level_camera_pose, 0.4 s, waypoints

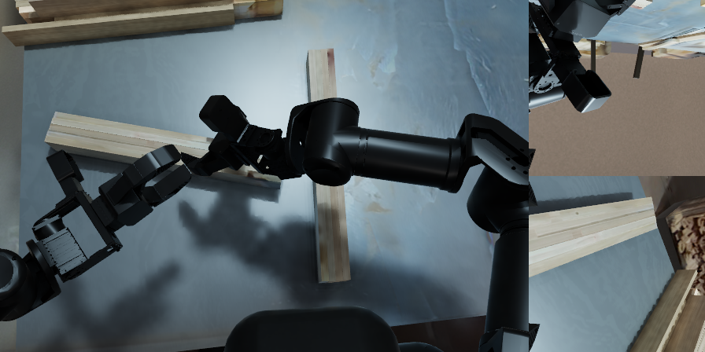R -140 894 332, -71 60 36, 48 4 88, 94. L -114 714 230, 80 0 60, -1 -100 0, 94. Camera 1012, 0 96 27, 100 0 0
R465723333429560536548504588094 L472678307580500560499400500094

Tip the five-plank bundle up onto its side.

R462729330429568518525500597094 L471678307580500560500400501094
